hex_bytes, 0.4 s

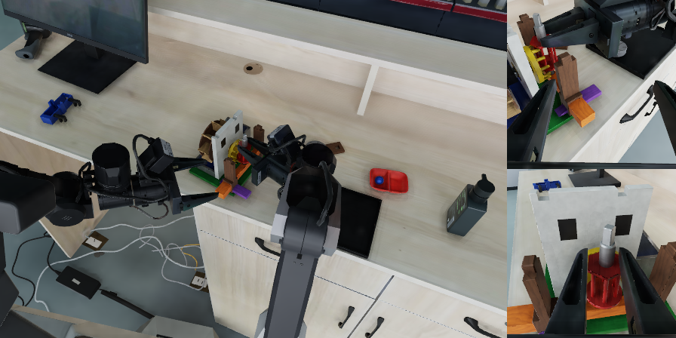R -6 600 551, -75 -1 67, 67 -1 75, 23. L -81 587 450, 93 15 33, 33 0 -94, 80. Camera 704, 1 78 63, 100 -2 0

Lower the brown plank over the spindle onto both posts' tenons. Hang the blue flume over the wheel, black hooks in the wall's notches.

7DC80A8057F67EC825C5C8008008008008008003EF
